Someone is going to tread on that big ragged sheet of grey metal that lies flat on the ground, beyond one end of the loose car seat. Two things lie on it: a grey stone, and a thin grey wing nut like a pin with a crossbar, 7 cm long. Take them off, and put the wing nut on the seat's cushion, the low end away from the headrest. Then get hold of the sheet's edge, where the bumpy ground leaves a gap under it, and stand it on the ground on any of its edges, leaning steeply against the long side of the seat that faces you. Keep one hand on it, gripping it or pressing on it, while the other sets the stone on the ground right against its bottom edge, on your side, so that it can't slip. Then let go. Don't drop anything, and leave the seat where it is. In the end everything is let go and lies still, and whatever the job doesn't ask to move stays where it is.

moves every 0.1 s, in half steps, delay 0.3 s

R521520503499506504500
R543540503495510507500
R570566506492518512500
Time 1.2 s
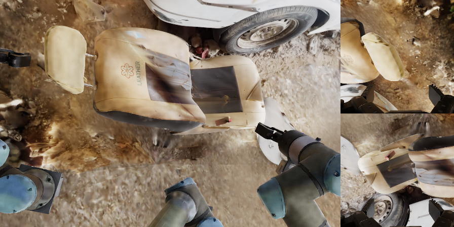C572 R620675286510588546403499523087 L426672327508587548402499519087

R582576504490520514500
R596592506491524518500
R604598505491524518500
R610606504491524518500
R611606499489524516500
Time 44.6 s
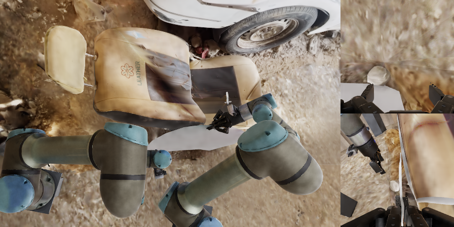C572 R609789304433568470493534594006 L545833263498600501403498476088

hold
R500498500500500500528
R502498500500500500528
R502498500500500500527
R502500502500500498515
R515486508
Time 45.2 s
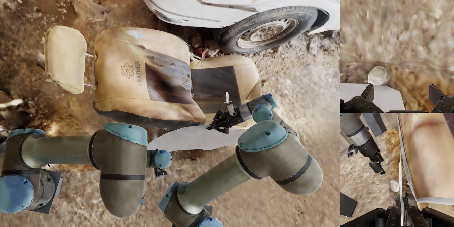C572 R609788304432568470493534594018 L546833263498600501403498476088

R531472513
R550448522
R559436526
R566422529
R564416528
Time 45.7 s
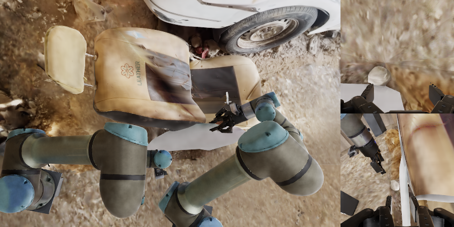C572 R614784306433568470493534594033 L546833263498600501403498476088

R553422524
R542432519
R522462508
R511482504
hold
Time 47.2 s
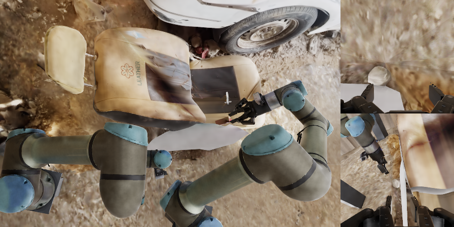C572 R628764312433568470493534594033 L546833263498600501403498476088

hold
hold
hold
hold
hold
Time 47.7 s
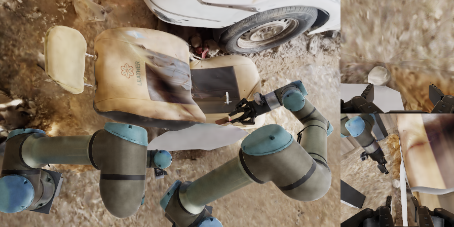C572 R628764312433568470493534594033 L546833263498600501403498476088

done
